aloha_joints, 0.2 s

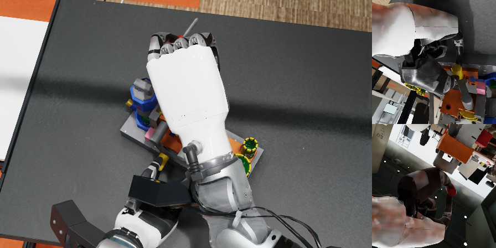R joints -46 -25 59 2 -90 42 2, 427 25 258, 92 10 -38, 26 58 77, 13, tips 10 89 181, 0 118 180, -11 82 116, -28 85 117, -46 87 119. L joints 0 2 -24 -4 -89 -10 45, 331 45 57, 98 -18 0, 0 -1 100, 15, tips 6 -86 182, -4 -119 178, -16 -84 118, -33 -83 117, -51 -87 118. Camera 93 -33 765, 40 6 -91, 14 -99 0
[-0.006, 0.043, -0.415, -0.076, -1.549, -0.170, 0.780, 0.15, 0.006, -0.086, 0.182, -0.004, -0.119, 0.178, -0.016, -0.084, 0.118, -0.033, -0.083, 0.117, -0.051, -0.087, 0.118, -0.808, -0.431, 1.034, 0.033, -1.569, 0.725, 0.036, 0.14, 0.010, 0.089, 0.181, 0.000, 0.118, 0.180, -0.011, 0.082, 0.116, -0.028, 0.085, 0.117, -0.046, 0.087, 0.119]

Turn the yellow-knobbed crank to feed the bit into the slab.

[-0.011, 0.037, -0.416, -0.067, -1.526, -0.189, 0.772, 0.00, 0.006, -0.085, 0.182, -0.004, -0.119, 0.178, -0.016, -0.084, 0.118, -0.033, -0.083, 0.117, -0.051, -0.087, 0.118, -0.799, -0.436, 1.043, 0.036, -1.559, 0.712, 0.048, 0.00, 0.010, 0.089, 0.181, 0.000, 0.118, 0.180, -0.011, 0.082, 0.116, -0.028, 0.085, 0.117, -0.046, 0.087, 0.119]
